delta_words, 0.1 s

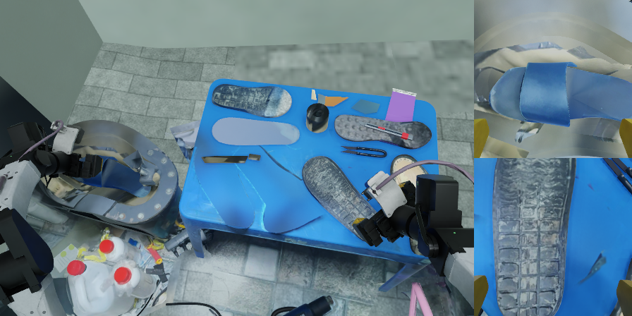R 258 779 222, -26 82 50, 79 -12 60, 94. L -510 873 406, 8 88 47, 98 2 -21, 94. Camera 1030, -7 91 41, 100 7 0

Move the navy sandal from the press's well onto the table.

R left 8 down 2 ccw 2 tipleft 1 L left 16 down 36 away 36 tipaway 3 cw 4 tipleft 1
